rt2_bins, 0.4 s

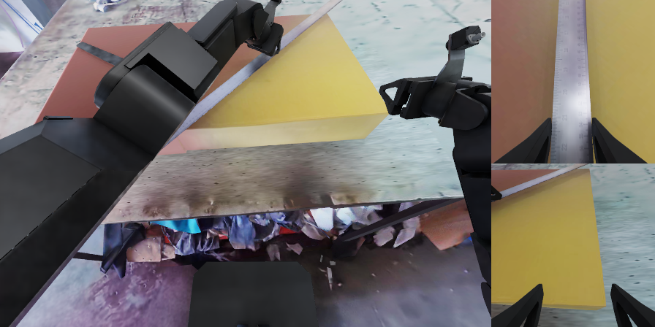R 574 -303 214, 88 12 -46, 13 -99 -1, 63. L 814 -53 169, 53 -45 -72, -63 -78 2, 37. Base. Camera 221 24 503, 50 1 -86, 0 -100 -1

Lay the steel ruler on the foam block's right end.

0 128 128 128 128 128 128 91 128 129 115 128 130 129 195 128 128 128
